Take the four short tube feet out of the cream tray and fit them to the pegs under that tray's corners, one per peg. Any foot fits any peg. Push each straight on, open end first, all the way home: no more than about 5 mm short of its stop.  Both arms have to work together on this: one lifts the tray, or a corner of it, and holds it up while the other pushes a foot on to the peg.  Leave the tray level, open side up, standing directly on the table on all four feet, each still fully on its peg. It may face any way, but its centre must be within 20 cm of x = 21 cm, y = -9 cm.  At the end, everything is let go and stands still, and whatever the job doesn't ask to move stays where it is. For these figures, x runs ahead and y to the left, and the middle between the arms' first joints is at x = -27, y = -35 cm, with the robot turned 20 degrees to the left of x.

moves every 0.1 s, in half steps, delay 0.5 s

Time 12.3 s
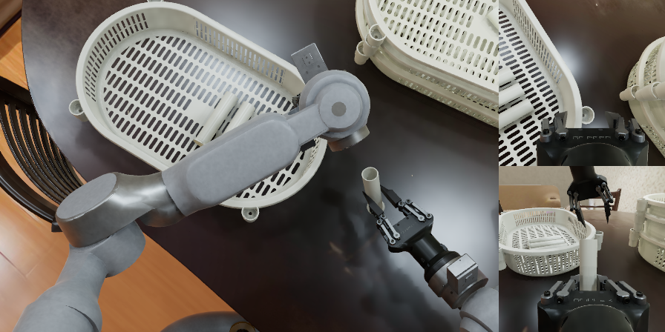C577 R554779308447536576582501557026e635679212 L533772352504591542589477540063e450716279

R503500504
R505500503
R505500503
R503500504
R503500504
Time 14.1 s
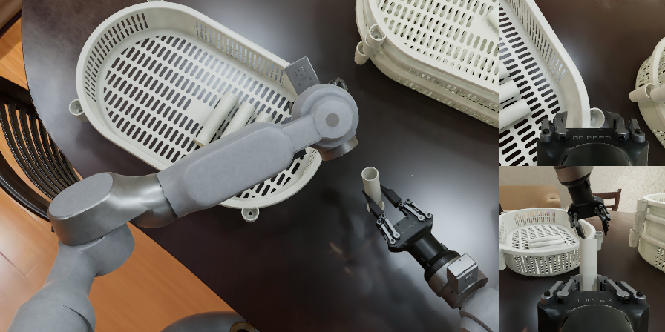C577 R555779308447536576582501557026e635679212 L534785353507590544588474540063e447715280

R505500503 L502502498500500500460
R503500504 L503502495500500500460
R503500504 L503500495500500500460
R505500503 L502500471498514509490
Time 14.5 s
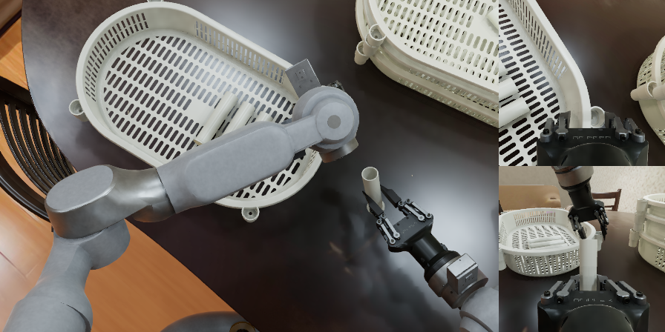C577 R555779308447536576582501557026e635679212 L533785353506589545588474540048e446713281

R505500503 L503500446495528517490
R503500504 L505500436494532520490e492472520
R503500504 L503500436494530520460e495466524
R505500503 L500498463499520513460
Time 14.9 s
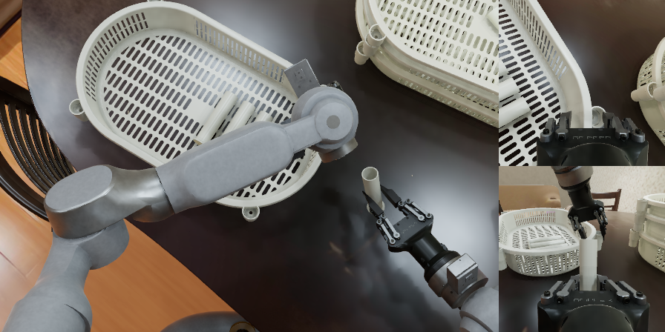C577 R555779308447536576582501557026e635679212 L533785353506589545588474540048e446713282

R505500503 L501498467498516511460
R503500504 L501498465497518513460
R503500504 L505498464496518511460e502466520
R505500503 L508498470497514507490e503462522
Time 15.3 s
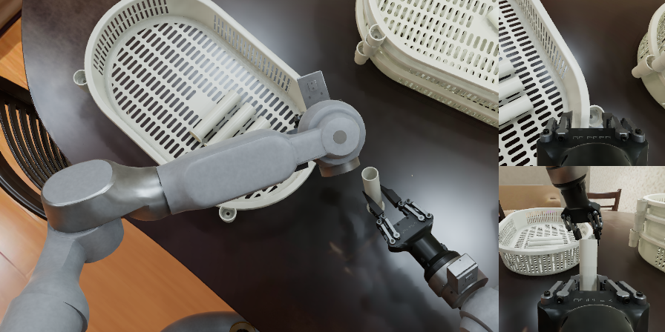C577 R555779308447536576582501557026e635679212 L533785344503591541596485525045e445710284

R505500503 L504498479499512506490
R503500504 L500498482499510506490
R503500504 L500498480499510506490
R505500503 L504498479497510505490e506468517
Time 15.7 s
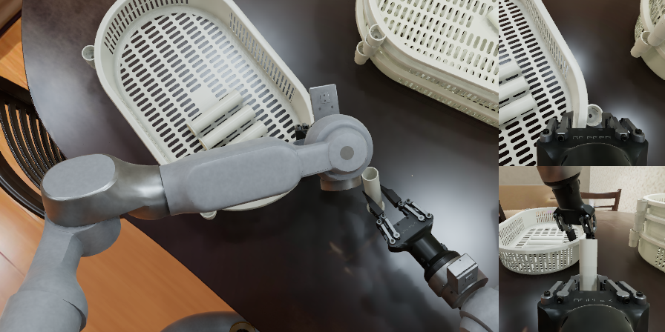C577 R555779308447536576582501557026e635679212 L533784338500592539599494513043e445707286

R505500503 L504498481497510505490e508460519
R503500504 L503498485499508506490
R503500504 L503498487501506504490
R505500503 L504498491
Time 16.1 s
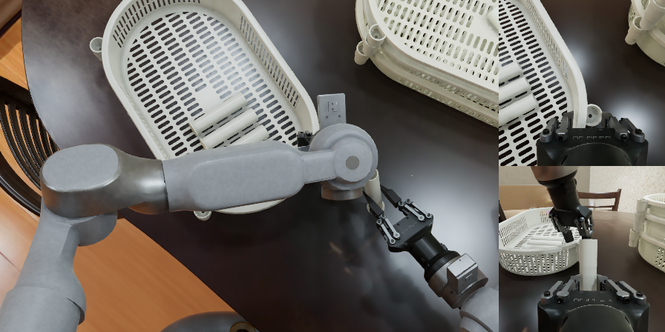C577 R555779308447536576582501557026e635679212 L533784334499592539600499505042e445702289

R505500503 L504498497e504486507
R503500504 Le504486507
R503500504
R505500503
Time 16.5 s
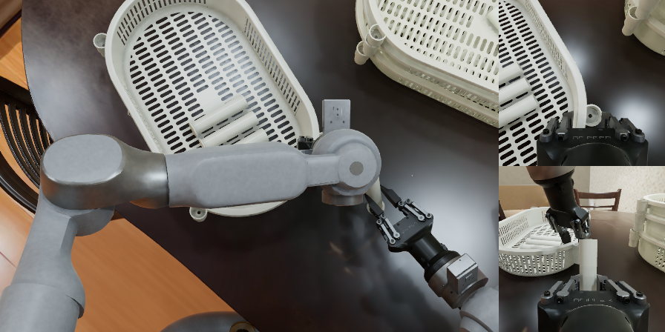C577 R555779308447536576582501557026e635679212 L533784330498593537600502500042e446697291

R505500503
R503500504
R503500504
R505500503
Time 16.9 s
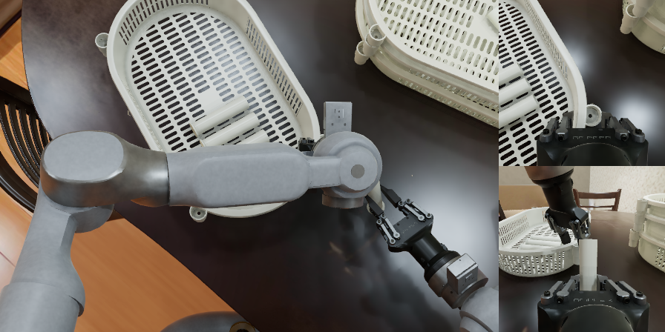C577 R555779308447536576582501557026e635679212 L533784330498593537600503499042e446696292

R505500503
R503500504
R503500504
R505500503
R496500503 L500486500
R490500502 L500474500
R478500501 L502454498
R469498500 L498442498e494450520
R462498504 L497434496502504498490e488438523
R461498508 L497430495504506499490
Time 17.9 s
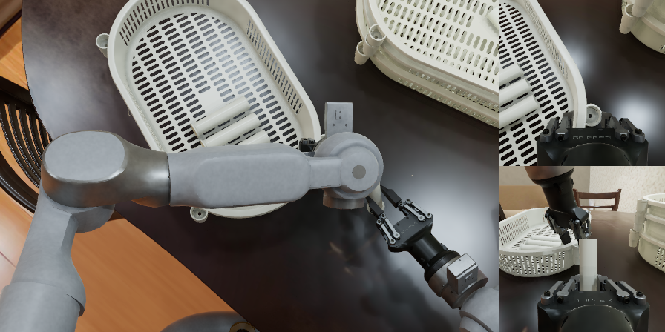C577 R555779308447536577582501557026e635679212 L533783330497593537600503499042e447694292

R463498510 L492438481504510499490
R468498511 L495444477505514495490
R477498509 L494462483504512497490e476444513
R479498508e496516499 L496472482504510497490e484438513
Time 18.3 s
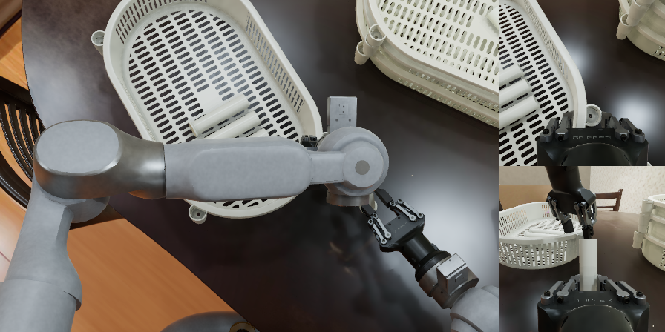C577 R549779308447536577582501557026e635681214 L534772329499593538600502498042e445688294

R480498510e496518499 L493472487505510497490
R480498510 L492478483502510498490
R486498509 L496484489502508500490
R490500510 L498486490502506498490e493468504
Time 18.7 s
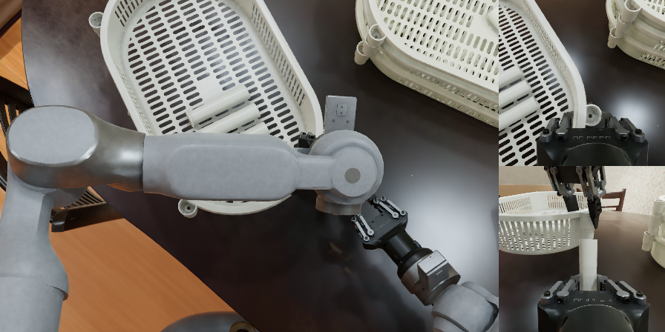C577 R543779309447536576582501557026e634684216 L532762325503592539600501491042e440680297

R490498510 L496488493502506498490e493464504
R490498512 L493490497504506499490
R491498514 L497492495
R493496514 L499496496
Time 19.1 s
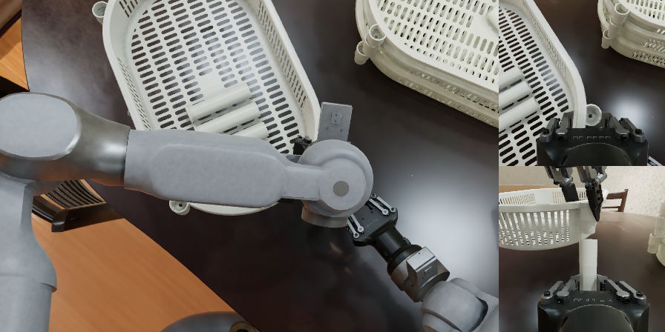C577 R539779310447536576582501557026e633686217 L531757323506591542599500484042e437672298

R495498515
R499498513 Le498486500
R502498510 Le498486500
R508500507
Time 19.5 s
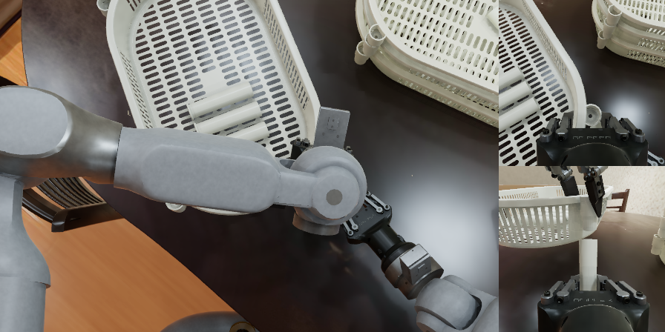C577 R536779312446536576582501557026e632688218 L531755321509590543598500480042e436668299

R506500507
R506500507
R506500507
R506500507
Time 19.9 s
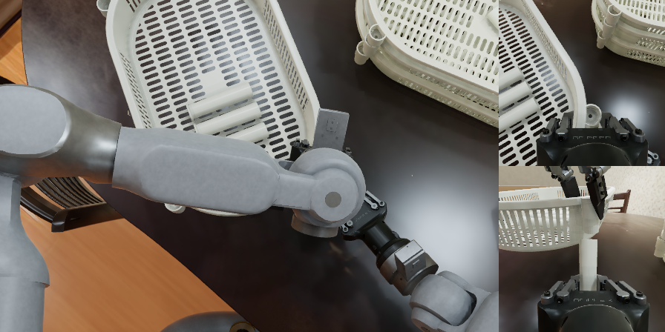C577 R535779313446536576582501557026e632689219 L530755322509590543598500481042e436667299

R506500507
R505500503
hold
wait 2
R501496504
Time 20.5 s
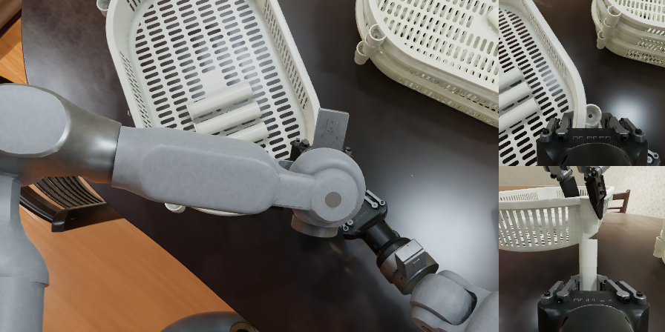C577 R535779313447536576582501557026e632689219 L531755321509590543598499481042e436666299

R499492506502500500490
R498488509
R495488507504498497490
R492490510
R490492510
R488494511
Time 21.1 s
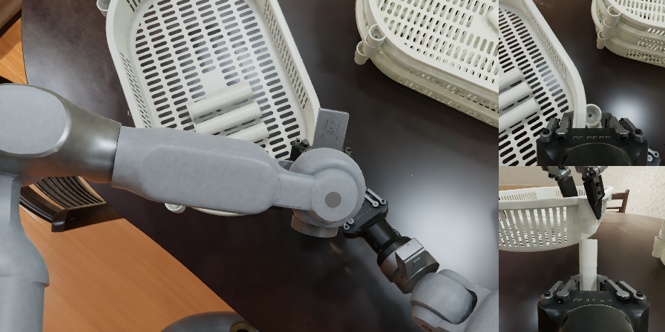C577 R536778314447536577582500557026e632689220 L531755321509590543598499481042e436666299

R490496510
R488498513512500510490
R487498517526500519490
R487506517529498521490
